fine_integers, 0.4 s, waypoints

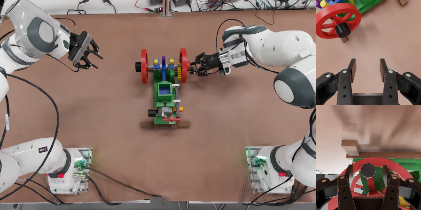R 509 -142 73, 1 83 -56, -100 0 -1, 52. L 423 320 300, -1 -42 -91, -86 47 -21, 43. Camera -47 30 1042, 33 2 -94, -1 -100 -3
50945,-14163,7327,-16305,16263,8535,5216,42279,32003,30031,14112,-25001,5483,4319

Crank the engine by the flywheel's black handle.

50761,-14237,7277,-16431,16310,8566,4755,42275,32014,30035,14106,-25003,5483,4308
